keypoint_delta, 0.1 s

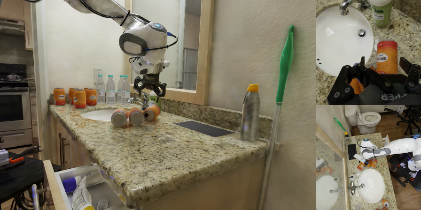R -41 108 917, -10 83 56, 96 22 -15, 81. Camera 211, 0 15 99, 100 -3 0

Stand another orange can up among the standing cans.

R519504493507499506505501496
